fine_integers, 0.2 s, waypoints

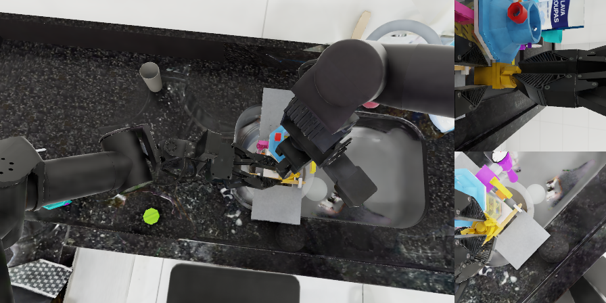R 361 -61 190, 0 1 -100, -69 73 1, 18. L 361 -41 123, -2 -96 -28, -100 1 0, 25. Camera 160 48 884, 31 4 -95, 12 -99 0
36110,-6140,19028,11637,-29168,-129,1769,36063,-4083,12331,14058,-14212,10470,2540

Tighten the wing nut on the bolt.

36109,-6203,19002,11256,-29314,-126,1781,36013,-3985,12135,14051,-14196,10485,944
